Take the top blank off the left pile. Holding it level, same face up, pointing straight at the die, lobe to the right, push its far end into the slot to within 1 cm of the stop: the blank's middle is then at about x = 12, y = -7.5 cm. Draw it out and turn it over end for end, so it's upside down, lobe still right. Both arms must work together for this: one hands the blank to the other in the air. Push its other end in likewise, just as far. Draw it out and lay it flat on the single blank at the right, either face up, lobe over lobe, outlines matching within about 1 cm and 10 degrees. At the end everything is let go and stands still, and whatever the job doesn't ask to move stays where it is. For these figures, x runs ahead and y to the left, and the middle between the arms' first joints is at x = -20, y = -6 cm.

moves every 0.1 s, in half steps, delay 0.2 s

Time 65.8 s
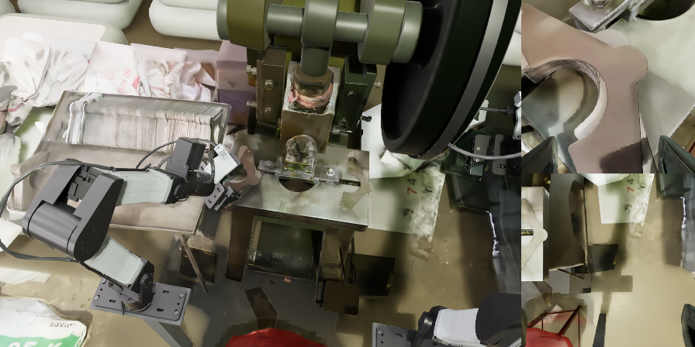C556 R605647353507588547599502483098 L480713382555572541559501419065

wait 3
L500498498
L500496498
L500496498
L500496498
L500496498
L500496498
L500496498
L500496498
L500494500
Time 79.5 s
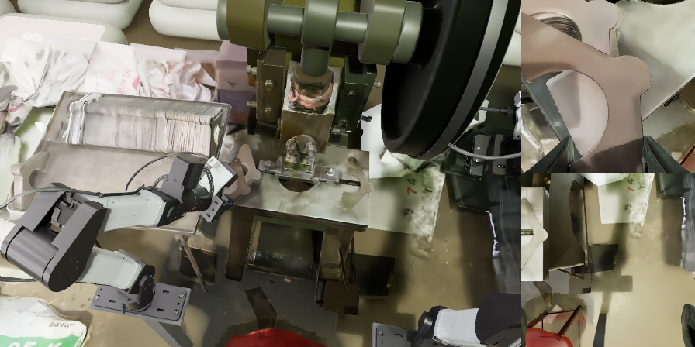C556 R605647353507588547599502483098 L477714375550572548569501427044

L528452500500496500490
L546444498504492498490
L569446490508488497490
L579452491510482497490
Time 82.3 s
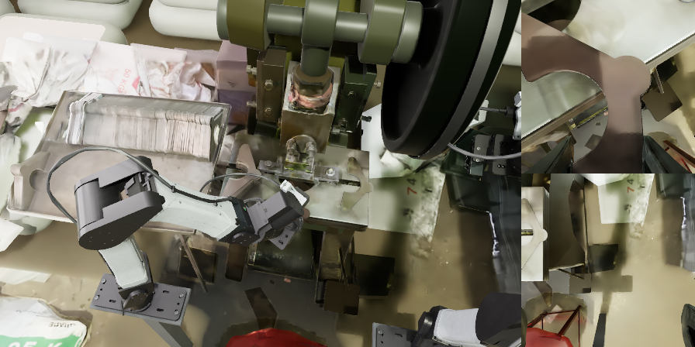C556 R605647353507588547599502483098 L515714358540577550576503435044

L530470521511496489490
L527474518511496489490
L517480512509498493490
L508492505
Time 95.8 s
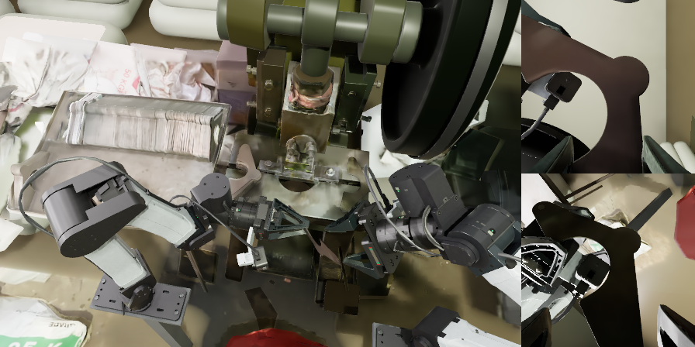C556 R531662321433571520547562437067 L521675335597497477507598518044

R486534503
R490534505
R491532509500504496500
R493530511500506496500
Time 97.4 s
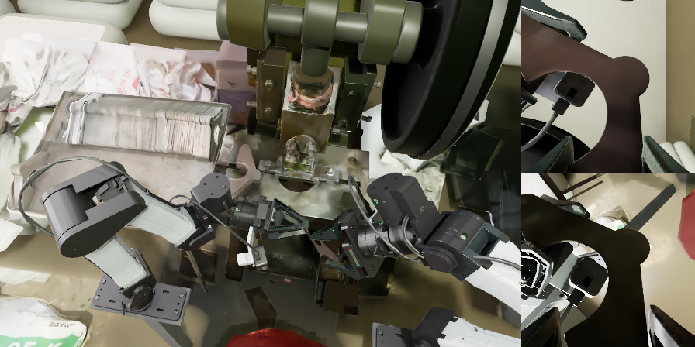C556 R525669322432571519548562437056 L521675335597497478507598518044

R502502500500500500460
R500500500500500500460
R500500500500500500460
R500500500500500500460
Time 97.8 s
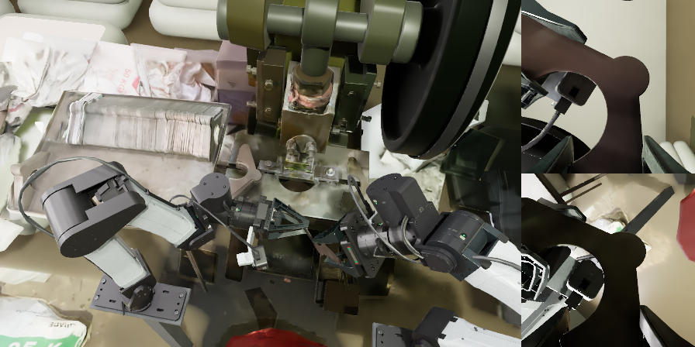C556 R526669322433572519548562437044 L521675335597497478507598518044

hold
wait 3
L500500500500500498514
L500500500500500498514
L500500500500500500511
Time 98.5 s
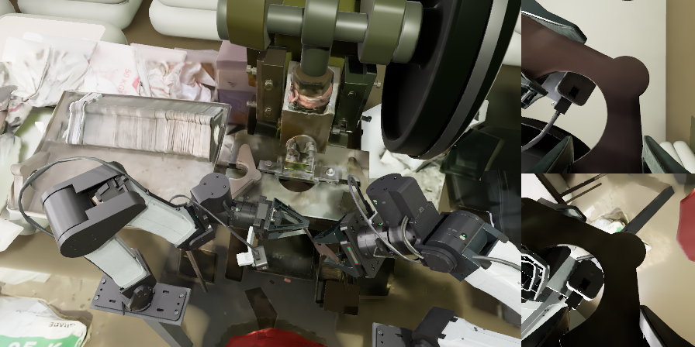C556 R526669322433572519548561437044 L521675335597497478507598518046

R500496500 L500506500
R500496500 L500506500
R500496500 L500506500
L494508497
R500496500 L488508497
R500496500 L472508496
R500496500 L454506494
L433496504
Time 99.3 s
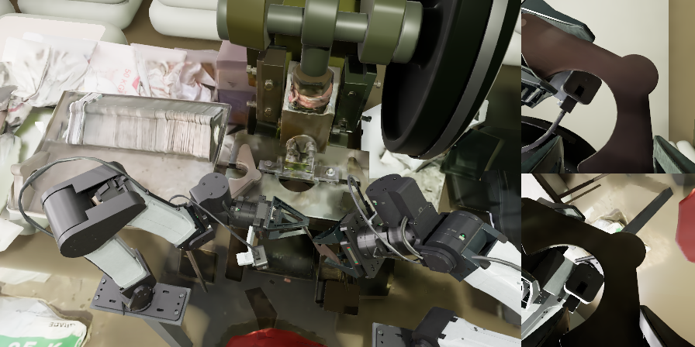C556 R526669322433572519548561437044 L521674335597496478508598519057

L423488513
L437494509496504504500
R500502504500502496490 L439502509491506507500
R499506510499504494490 L438506515487504511500
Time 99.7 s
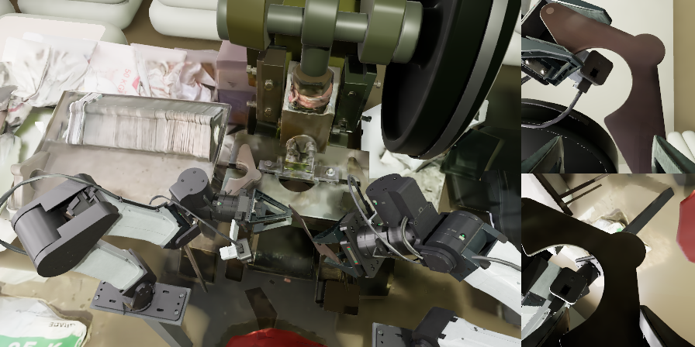C556 R526669322433572520548561437044 L510668340598492482512596523057

R499508512499504492490 L438502521487502511500
R496518524498510482490 L445496529483494509500
R495522534498514474490 L456498540479488510500
R495518532500512478490 L471502536479488508500
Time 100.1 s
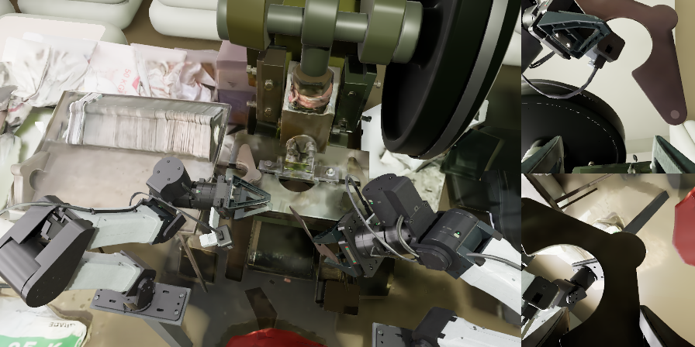C556 R526672323437575520549558435044 L501665345599493485510597523057

R501524536500514472490 L474492546479480506500
R505530541503516466490 L473486556478472504500
R503524534503514470490 L477488552480474504500
R507530537503516466490 L473486558478468502500
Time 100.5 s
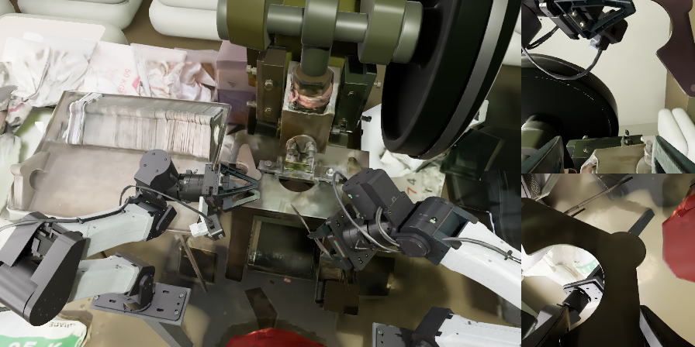C556 R525676328450584522554550432044 L496663352600494496507598517057

R511534539505518462490 L466488567476462502500
R509526533505514468490 L471492560480468502500
R511532535507514464490 L465486561480464500500
R515534537508514459490 L458486565476462500500
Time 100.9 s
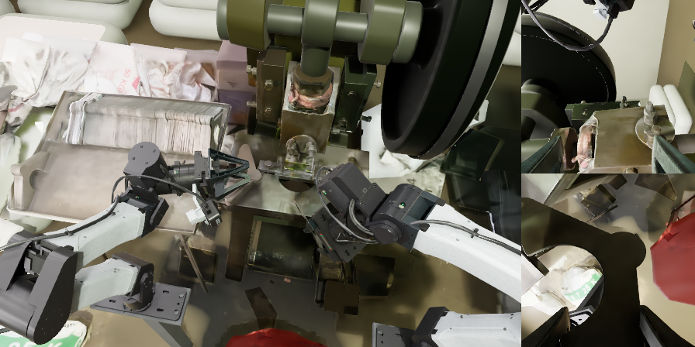C556 R524682333465590525558541429044 L491658360599494513505599513057

R511526531507512464490 L461490555480466500500
R513530533509512461490 L457486552480466498500
R519532536512512455490 L451488554478462498500
R516536542514512449490 L451490550480464496500
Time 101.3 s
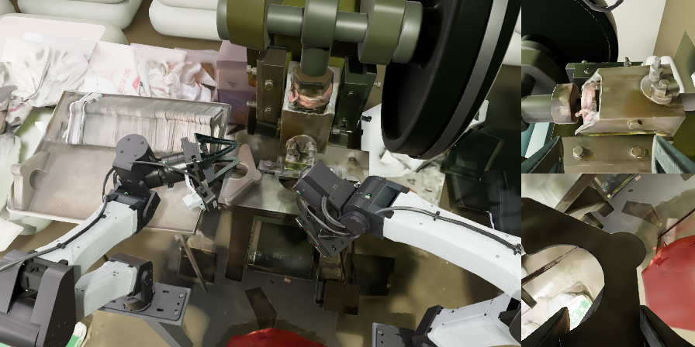C556 R524686338481594528561534428044 L485655368595494529504600507057

R516542544517512443490 L458490541482470496500
R520538542521510442490 L476502526484482499500
R522534542523508442490 L486506517488490499500
R522530542525506442490 L493504509492494499500
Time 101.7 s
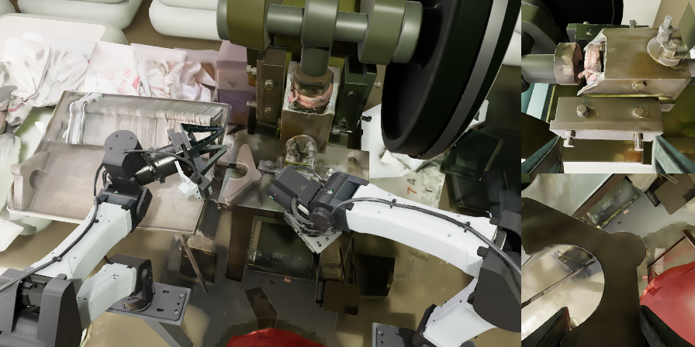C556 R521693344503594534565524428044 L479653374590495544505600502057

R523526540527504440490 L495504508494496499500
R519524538529500440490 L495504508496496500500
R519522536529496440490 L495502506
R517518534531494440490 L495502506
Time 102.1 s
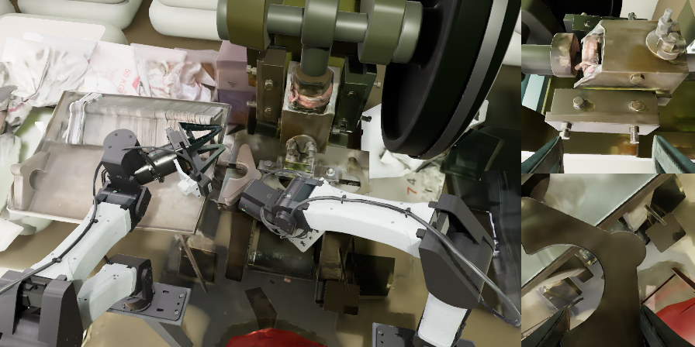C556 R520700350525586544569516430044 L478653374589495545505600500057

R515516533531492438490 L498502504
R513512533529492444490
R513508531526492452490
R518498526521494462490
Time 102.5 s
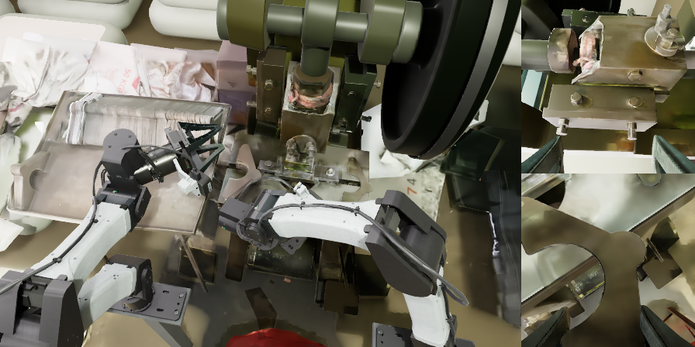C556 R517706354540573555575508434044 L478653375588496546505600499057

R520494524515496469490
R520494520510496473490
R520496520508498477490
R522500520506498476490
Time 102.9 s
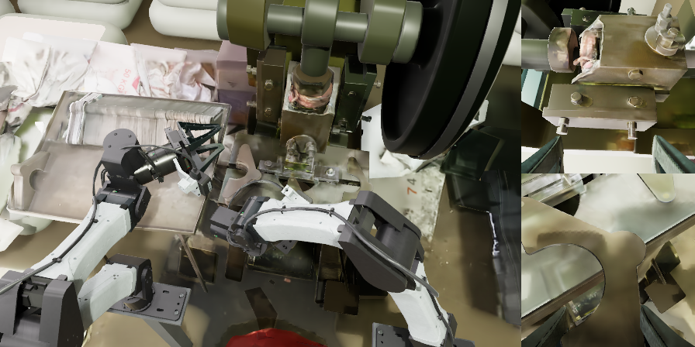C556 R516708358545566560576507436044 L478653375588496547505600499057

R523500516504498478490
R523502518504498478490
R522502520504498480490
R520502520504498480490
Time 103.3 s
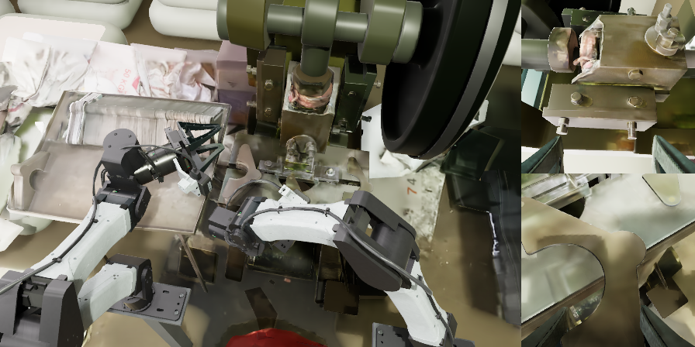C556 R516709359545565561577506436044 L478653375588496547505600499057

R521500516504498480490
R519498512504498482490
R521496508504498482490
R521496508504498482490
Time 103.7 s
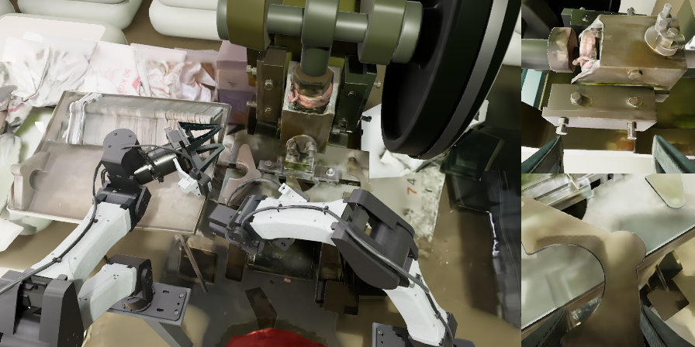C556 R516709360546564561577506436044 L478653375588496547505600499057

R523496508504498480490
R522498506502498482490
R518498502501500486490
R512496499499500490490
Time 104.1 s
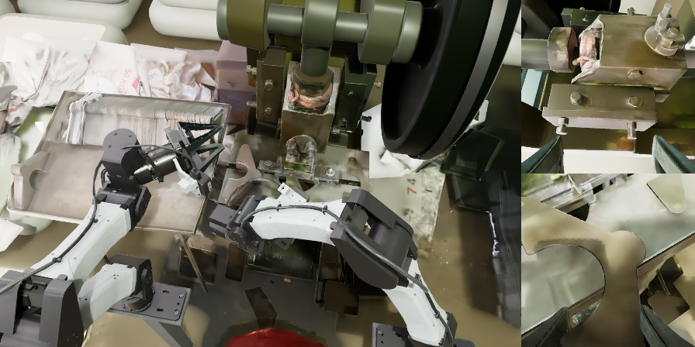C556 R517709361548561563578504437044 L478653375588496547505600499057

R506496499
hold
hold
hold
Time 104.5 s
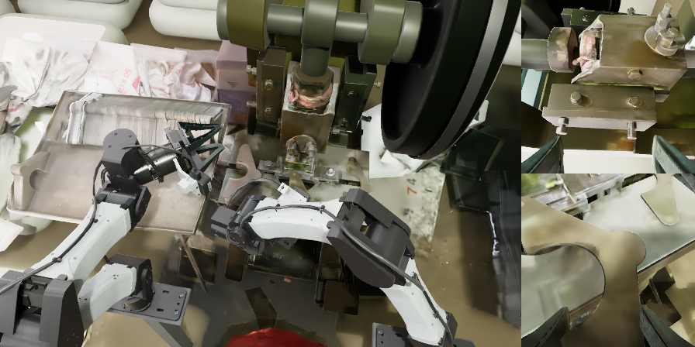C556 R518709361550559563578500437044 L478653375588496547505600499057

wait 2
R501506506504500498490
R505510512508502495490
R505508512508502495490
R503506514506502497490
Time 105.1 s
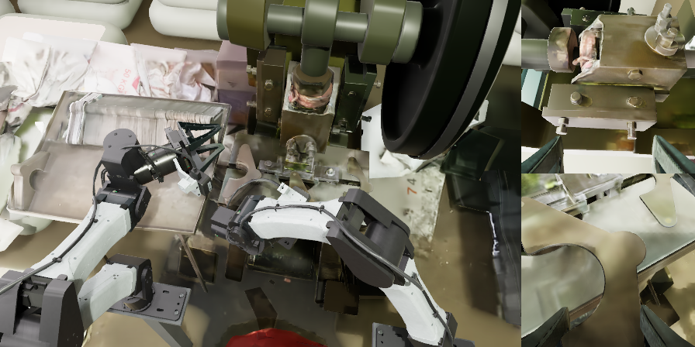C556 R519709361551558563578499437044 L478653375588496547505600499057

R501496514
R499494516
R501496516
R501498514
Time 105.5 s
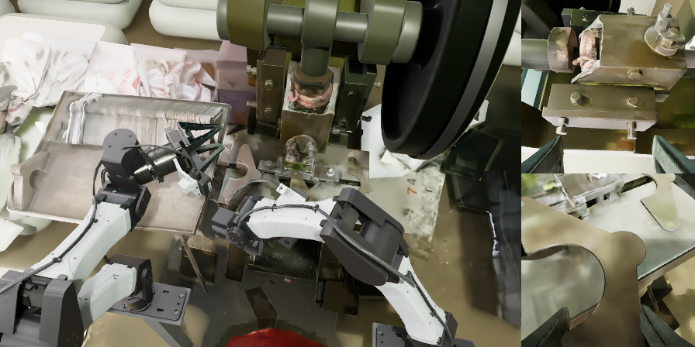C556 R519710363553556564577499437044 L478653375588496547505600499057

R499500514
R497500514
R497502516
R496504518
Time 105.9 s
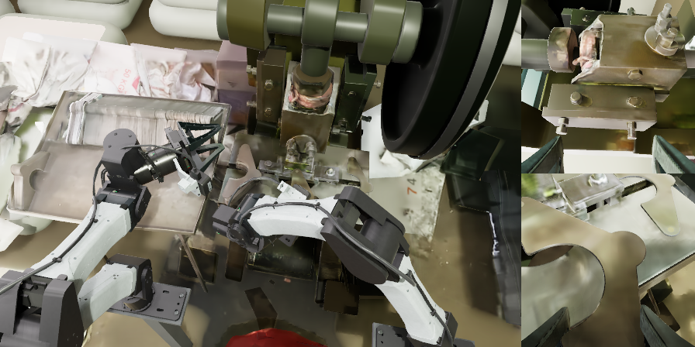C556 R520710364554555564577498437044 L478653375588496547505600499057

R496506518
R496504518504500504490
R496504518505500506490
R496502518505500506490
